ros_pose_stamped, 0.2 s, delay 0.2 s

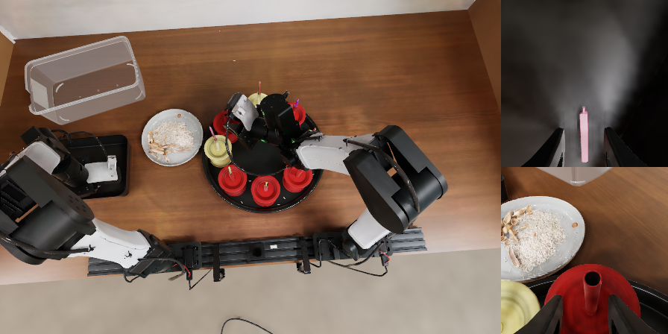R 340 48 111, 48 75 -45, 84 -55 -1, 31. L 212 456 25, -4 13 -99, -97 -24 1, 24. Camera -8 11 812, 29 -1 -96, -7 -100 -1
right_pose: {position: {x: 0.3397, y: 0.0476, z: 0.1107}, orientation: {x: -0.752, y: -0.401, z: -0.457, w: 0.253}}
right_gripper: {position: 0.0313}
left_pose: {position: {x: 0.2125, y: 0.4565, z: 0.0246}, orientation: {x: -0.785, y: 0.616, z: 0.056, w: 0.036}}
left_gripper: {position: 0.0238}

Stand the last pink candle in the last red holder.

right_pose: {position: {x: 0.3505, y: 0.0564, z: 0.1067}, orientation: {x: -0.754, y: -0.396, z: -0.459, w: 0.254}}
right_gripper: {position: 0.0323}
left_pose: {position: {x: 0.2120, y: 0.4553, z: 0.0162}, orientation: {x: -0.787, y: 0.613, z: 0.057, w: 0.035}}
left_gripper: {position: 0.0243}
